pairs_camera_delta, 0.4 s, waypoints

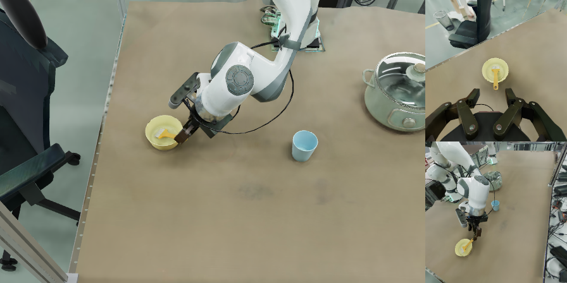R -78 -34 1317, -39 29 87, 56 -68 47, 64. Camera 1212, 1 -55 -84

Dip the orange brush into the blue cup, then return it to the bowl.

position x=+0 y=-13 z=-1 rotation rx=+2.2 ry=-0.8 rz=+0.1 grip=-1
